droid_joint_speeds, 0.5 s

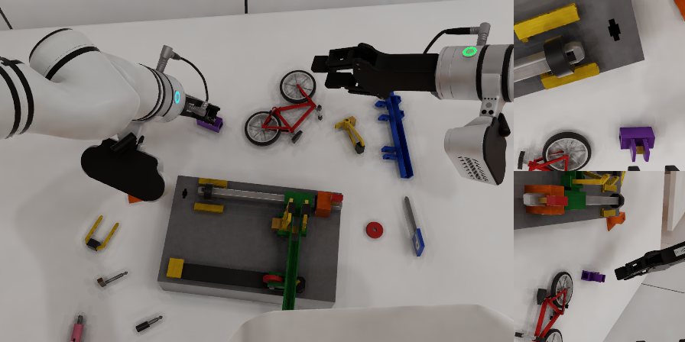R joints 32 91 -105 -56 113 52 177, 477 -94 184, 42 77 -48, 5 51 86, 32. L joints -79 -91 -5 -54 -92 24 -26, 510 73 76, 43 -25 -87, 50 86 0, 25. Camera 87 33 753, 42 -4 -91, -10 -100 0

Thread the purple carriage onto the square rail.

[0.00, 0.00, 0.00, 0.00, 0.00, 0.00, 0.00, 0.47, 0.10, -0.24, -0.15, 0.40, -0.17, 0.04, 0.41, 0.58]
